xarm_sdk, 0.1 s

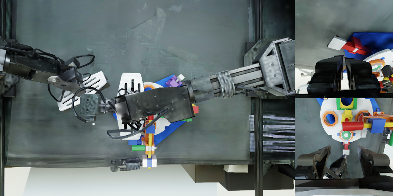R -124 3 179, 1 5 -100, -100 3 0, 59. L -122 102 86, -36 -38 -85, 53 -84 15, 0. Camera -122 0 852, 3 -6 -100, 0 -100 6
right.set_servo_cartesian([-123.6, 3.4, 179.0, -179.7, 3.1, -91.5])
right.set_gripper_position(788)
left.set_servo_cartesian([-122.4, 102.4, 86.4, 169.8, 30.0, 27.1])
left.set_gripper_position(0)

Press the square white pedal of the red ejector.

right.set_servo_cartesian([-131.9, 9.8, 166.2, -179.8, 5.1, -91.6])
right.set_gripper_position(810)
left.set_servo_cartesian([-125.3, 111.0, 72.8, 171.8, 29.0, 27.7])
